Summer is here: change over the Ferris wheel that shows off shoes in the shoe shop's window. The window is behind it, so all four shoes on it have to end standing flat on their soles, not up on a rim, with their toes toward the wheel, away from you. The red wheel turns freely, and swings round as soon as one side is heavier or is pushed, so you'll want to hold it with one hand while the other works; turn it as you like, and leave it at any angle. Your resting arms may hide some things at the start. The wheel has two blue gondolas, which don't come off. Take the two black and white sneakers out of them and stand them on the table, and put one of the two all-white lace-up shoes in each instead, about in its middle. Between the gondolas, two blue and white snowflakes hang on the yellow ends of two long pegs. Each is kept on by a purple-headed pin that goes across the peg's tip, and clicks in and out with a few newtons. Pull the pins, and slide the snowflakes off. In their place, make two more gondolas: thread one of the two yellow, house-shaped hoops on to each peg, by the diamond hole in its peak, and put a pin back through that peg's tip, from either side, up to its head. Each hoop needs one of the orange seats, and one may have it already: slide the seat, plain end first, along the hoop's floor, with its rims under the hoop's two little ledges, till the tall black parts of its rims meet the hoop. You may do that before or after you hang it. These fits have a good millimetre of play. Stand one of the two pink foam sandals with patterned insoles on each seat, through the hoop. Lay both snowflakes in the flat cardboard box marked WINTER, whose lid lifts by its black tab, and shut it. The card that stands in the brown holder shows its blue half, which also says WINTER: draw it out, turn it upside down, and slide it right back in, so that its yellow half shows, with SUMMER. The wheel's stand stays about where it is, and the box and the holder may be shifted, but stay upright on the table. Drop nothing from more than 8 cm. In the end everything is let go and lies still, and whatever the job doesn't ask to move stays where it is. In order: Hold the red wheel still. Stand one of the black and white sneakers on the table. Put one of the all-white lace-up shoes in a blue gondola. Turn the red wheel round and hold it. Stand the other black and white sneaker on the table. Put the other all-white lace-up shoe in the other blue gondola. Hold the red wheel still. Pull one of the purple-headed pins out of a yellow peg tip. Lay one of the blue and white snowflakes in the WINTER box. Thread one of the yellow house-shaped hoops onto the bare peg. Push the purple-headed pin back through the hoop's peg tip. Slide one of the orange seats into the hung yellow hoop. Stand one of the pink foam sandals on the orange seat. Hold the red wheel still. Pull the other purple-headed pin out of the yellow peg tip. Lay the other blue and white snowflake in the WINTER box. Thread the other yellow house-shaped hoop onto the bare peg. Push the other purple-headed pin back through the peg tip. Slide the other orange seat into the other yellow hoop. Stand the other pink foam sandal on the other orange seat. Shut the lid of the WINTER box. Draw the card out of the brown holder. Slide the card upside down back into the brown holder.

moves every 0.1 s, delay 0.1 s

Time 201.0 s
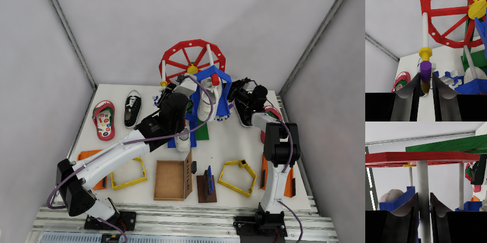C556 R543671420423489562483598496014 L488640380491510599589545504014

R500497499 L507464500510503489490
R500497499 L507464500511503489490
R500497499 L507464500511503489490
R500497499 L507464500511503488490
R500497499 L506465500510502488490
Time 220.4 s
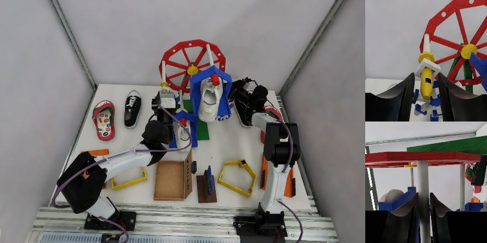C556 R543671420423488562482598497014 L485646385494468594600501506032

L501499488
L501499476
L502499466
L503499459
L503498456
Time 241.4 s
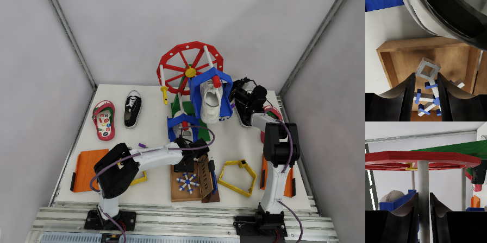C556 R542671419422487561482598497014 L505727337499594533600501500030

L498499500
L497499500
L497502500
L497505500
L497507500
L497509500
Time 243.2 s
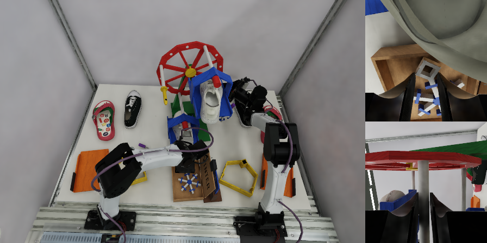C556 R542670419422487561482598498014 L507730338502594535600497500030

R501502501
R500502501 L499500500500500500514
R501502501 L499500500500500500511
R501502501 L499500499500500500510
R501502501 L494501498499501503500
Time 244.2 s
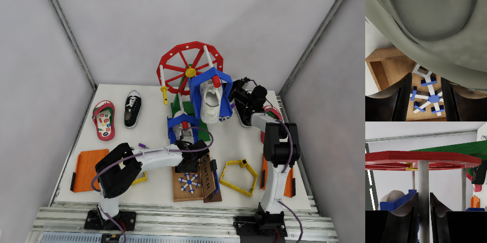C556 R542670419422487561482598498014 L508730338504594535600496501041

R500502501 L490490475497502506500
R501502501 L488491466498502505500
R501502501 L485492460498502504500
R500502501 L478496465498501504500
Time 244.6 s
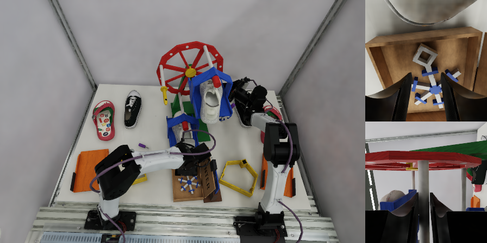C556 R542670419422487561482598498014 L508728330503594534600498498041

R500502501 L471499476498499504500
R501502501 L467501489499498503500
R500502501 L465501495500498503500
R500502501 L464501498500498502500
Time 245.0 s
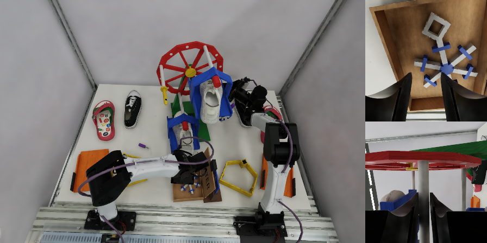C556 R542670419422487561482598498014 L502728324501595532600500497041

R500502501 L467500501
R501502501 L465501501
R501502501 L463503500499500504500
R501502501 L462505499499501505500
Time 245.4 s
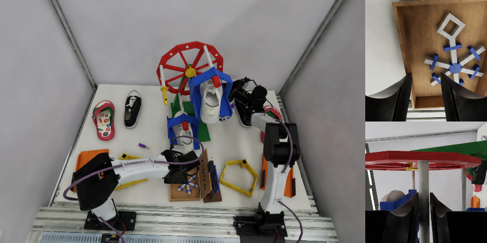C556 R542670419422487561482598498014 L496726325504594534600496500040

R501502501 L465506498499502506500
R500502501 L467506497499502506500
R500502501 L473506496499502506500
R501502501 L475506497498502506500
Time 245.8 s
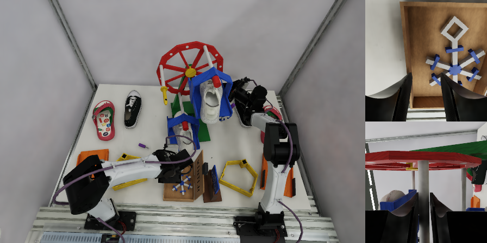C556 R542670419422487561482598498014 L491726325504594534600496500040

R500502501 L475507496498501506500
R500502501 L473507497498501506500
R500502501 L472507496498501506500
R500502501 L472506496498501506500
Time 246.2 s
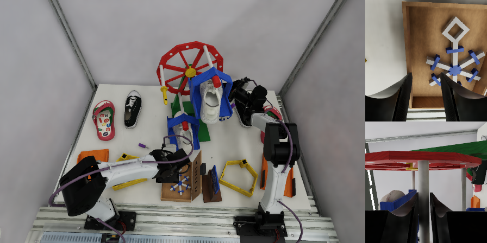C556 R542670419422487561482598498014 L488726326504594534600496500040

R500502501 L475506495498502506500
R501502501 L478507495498502506500
R500502501 L480507495498501506500
R500502501 L481508495498501506500
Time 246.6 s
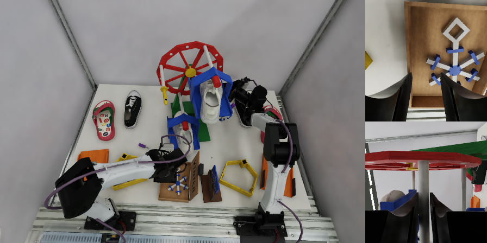C556 R542670419422487561482598498014 L487726326504594534600495499040

R500502501 L481508495498501506500
R500502501 L481508495498501506500
R501502501 L483506496499500506500
R500502501 L488504497499500505500
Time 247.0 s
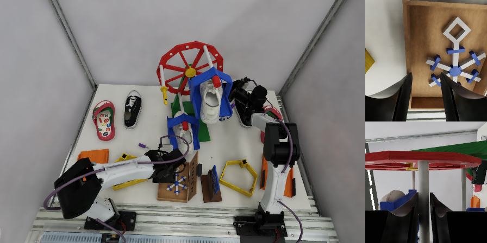C556 R542670419422487561482598498014 L485727325503594533600497499040

R500502501 L492502498500500504500
R500502501 L494500499
R501502501 L495500500
R500502501 L496500500
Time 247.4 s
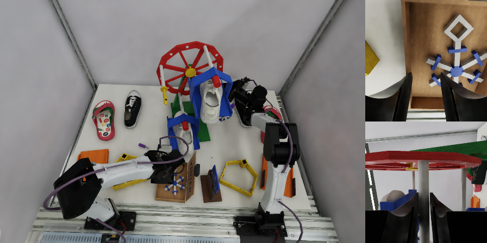C556 R542670419422487561482598498014 L483728324501595532600499498040

R500502501
R501502501
R501502501
R500502501
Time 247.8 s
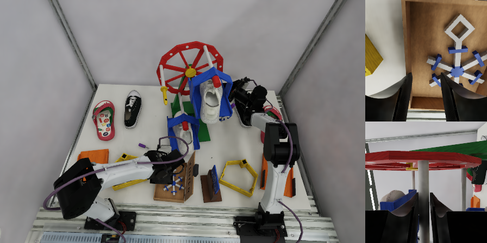C556 R542670419422487561482598498014 L482728324500595532600501499040

R500502501 L502499501
R500502501 L502499501
R500502501 L502499501
R500502501 L502499501
R501502501 L502500501
R500502501 L502499501
R500502501 L502499501
R501502501 L502499501
R500502501 L502499501
R500502501 L502500501
R500502501 L503482501500500499479
R501502501 L503465501500500499479
R501502501 L497455503499499498484
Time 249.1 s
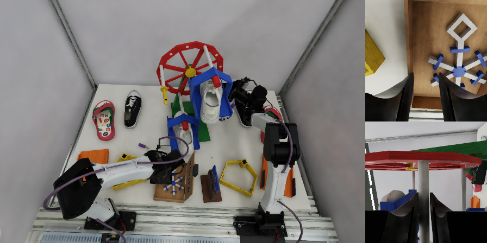C556 R542670419422487561482598498014 L480726323496595531600505499020

R500502501 L493451506499497495500
R500502501 L476467506496495496500
R500502501 L464483504492494498500
R500502501 L462493502490495498500
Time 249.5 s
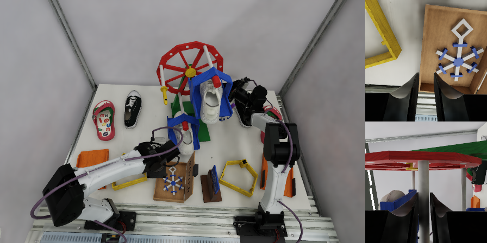C556 R542670419422487561482598498014 L473714328496595532600502507019

R500502501 L463500500489497496500
R500502501 L463504497488498496500
R501502501 L462505497488499495500
R500502501 L477504497490501494500
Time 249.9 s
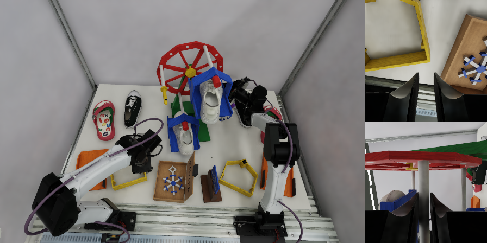C556 R542670419422487561482598498014 L458713330492597524598503518019

R500502501 L478504498491502494500
R500502501 L476504500491501493500
R500502501 L469504502491499493500
R500502501 L476504501492500493500
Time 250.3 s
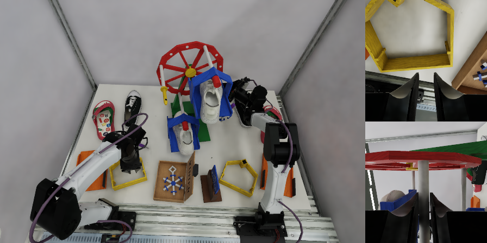C556 R542670419422487561482598498014 L446714331492598517597504525019

R500502501 L478504501493502493500
R501502501 L477505502492502492500
R500502501 L472505504492500492500
R500502501 L478505505493500493500
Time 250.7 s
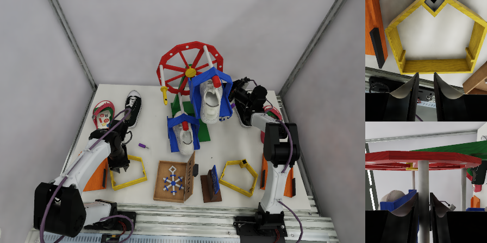C556 R542670419422487561482598498014 L435715331492599509595504531019

R500502501 L484502508495502493500
R500502501 L488499512497502492500
R501502501 L489497514499501492500
R501502501 L490498513499501493500
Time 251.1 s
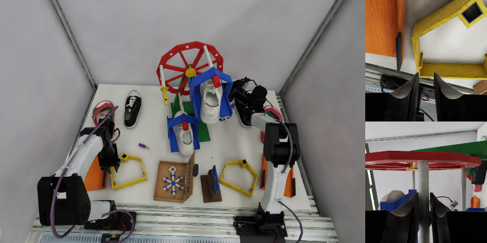C556 R542670419422487561482598498014 L427716332493600502594506534019

R500502501 L494498512500502493500
R500502501 L497498512500502493500
R501502501 L498498512501501493500
R500502501 L499498512501501493500
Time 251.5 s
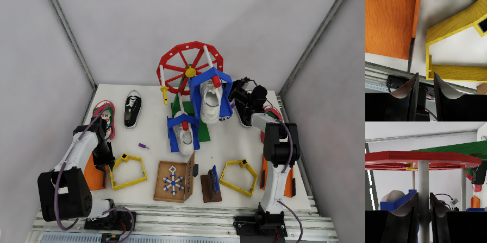C556 R542670419422487561482598498014 L422716332494600500594506534019

R500502501 L499498512501501493500
R500502501 L499499512501501493500
R501502501 L501499512502501493500
R501502501 L504498511502501494500
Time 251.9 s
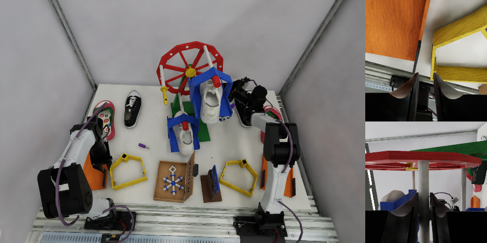C556 R542670419422487561482598498014 L420717332494600498593506535019

R500502501 L507498511503501494500
R500502501 L508498512503501494500
R500502501 L508498512503501494500
R501502501 L508498512503501494500
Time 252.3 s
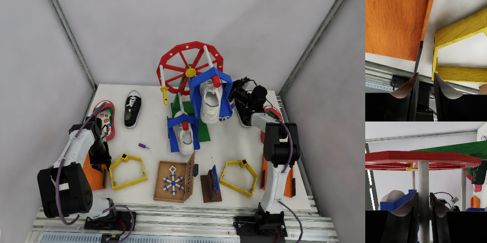C556 R542670419422487561482598498014 L420716333495600498593506535019

R500502501 L507499510503501494500
R500502501 L505500507502501496500
R500502501 L503500504502501497500
R500502501 L501500503
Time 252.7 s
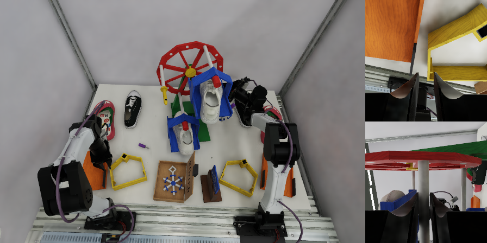C556 R542670419422487561482598498014 L422716334500600499594501534019

R501502501 L500500502
R500502501
R500502501
R500502501
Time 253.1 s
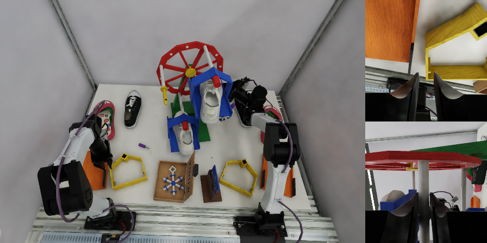C556 R542670419422487561482598498014 L422716334501600499594500534019

R500502501
R500502501
R500502501
R500502501 L502508494
R501502501 L505516487
R501502501 L505516486
R500502501 L507519483
R500502501 L506518487
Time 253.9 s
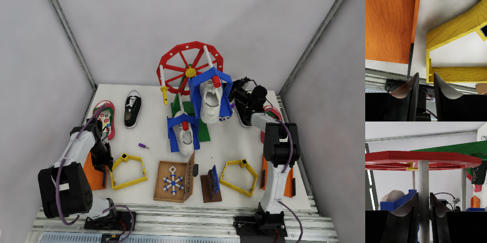C556 R542670419422487561482598498014 L423720332501600500594500534019

R500502501 L506518488500500500500
R500502501 L505518490
R500502501 L504516495
R500502501 L504516496
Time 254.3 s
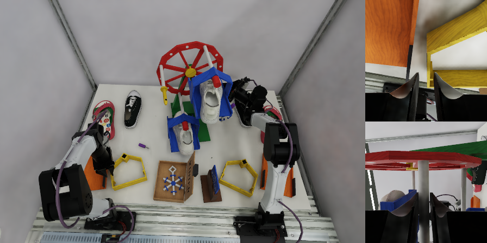C556 R542670419422487561482598498014 L423724330501600500594499534019

R500502501 L504512496
R500502501 L504512496
R500502501 L504513495
R501502501 L504516493
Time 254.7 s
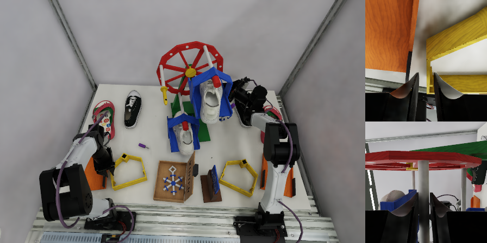C556 R542670419422487561482598498014 L423726331500600502594499534019

R500502501 L504517492497500499500
R500502501 L504515492497500499500
R500502501 L504511493
R500502501 L504509493
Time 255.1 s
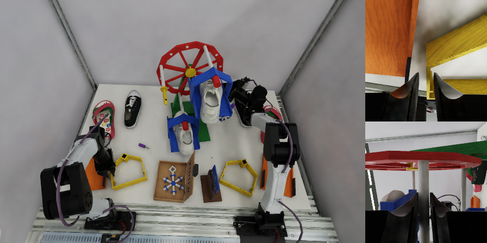C556 R542670419422487561482598498014 L423728331500600502594499534019

R501502501 L504508492497500499500
R500502501 L505508491497500499500
R500502501 L505508491496500499500
R500502501 L504506492497500499500
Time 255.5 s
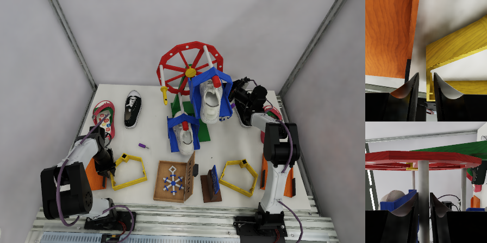C556 R542670419422487561482598498014 L423729330500600502594499534019

R501502501 L503503496
R500502501 L502501498
R500502501
R500502501
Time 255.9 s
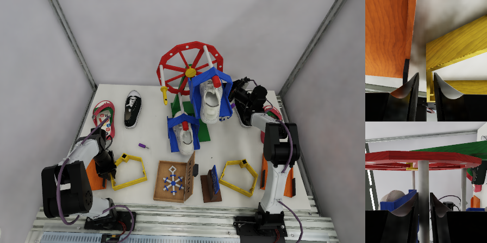C556 R542670419422487561482598498014 L424730329501600500594499534019

R501502501
R501502501
R500502501 L500499500500499500481
R500502501 L500499500500500500481
R500502501 L500499500500500500490
